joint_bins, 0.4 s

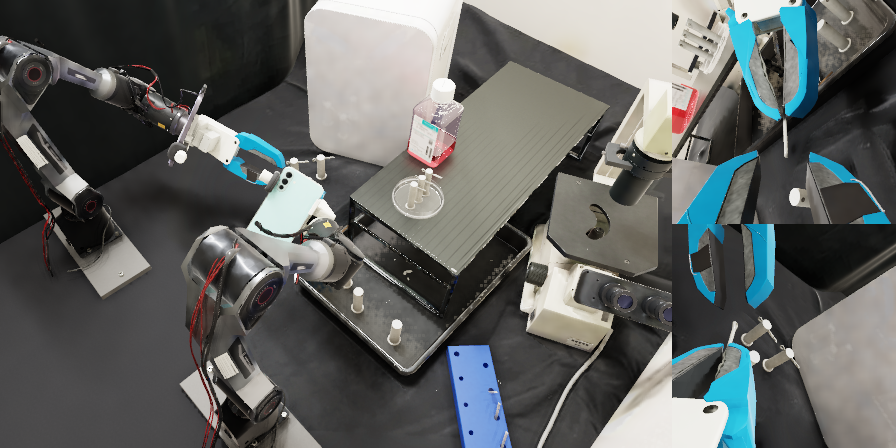R joints 4 89 -33 -82 -53 134, 331 -16 124, 44 81 -38, 75 -10 65, 2. L joints 14 88 -32 95 -65 153, 324 47 137, 39 -84 -38, -60 8 -80, 31. Camera -108 -562 904, 44 44 -79, 71 -71 0

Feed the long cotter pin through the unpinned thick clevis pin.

128 128 128 128 128 128 0 120 133 127 120 133 132 57
